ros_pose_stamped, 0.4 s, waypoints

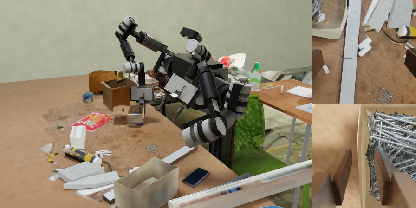R 289 -135 74, -1 0 -100, 92 -40 -1, 20. L 374 476 303, 56 -1 -83, 52 -77 36, 74. Camera 857 1677 822, -32 -88 -34, -94 34 0
right_pose: {position: {x: 0.2895, y: -0.1346, z: 0.0736}, orientation: {x: -0.836, y: -0.548, z: 0.003, w: 0.002}}
right_gripper: {position: 0.0201}
left_pose: {position: {x: 0.3736, y: 0.4756, z: 0.3034}, orientation: {x: 0.900, y: 0.321, z: 0.276, w: 0.104}}
left_gripper: {position: 0.0740}

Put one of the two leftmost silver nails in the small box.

right_pose: {position: {x: 0.2887, y: -0.1372, z: 0.1172}, orientation: {x: -0.836, y: -0.548, z: 0.004, w: 0.001}}
right_gripper: {position: 0.0304}
